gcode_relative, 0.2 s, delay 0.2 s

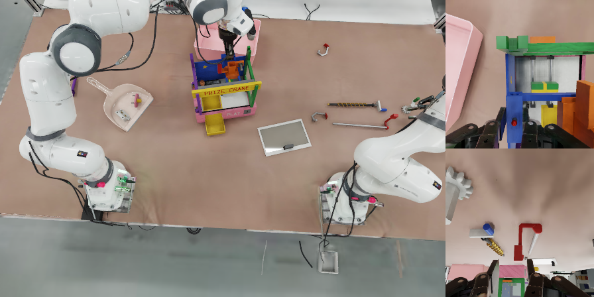R 353 -851 94, 4 84 -54, -100 3 -3, 36. L 496 19 259, 2 -2 -100, -98 -22 -1, 20. Camera -207 10 1090, 32 1 -95, 5 -100 1

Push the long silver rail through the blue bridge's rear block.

T1 G91 G1 X0.0 Y0.0 Z0.0 A0.1 B-0.3 C0.1 S35.5
T2 G91 G1 X0.0 Y0.0 Z0.0 A0.0 B0.0 C0.0 S0.0
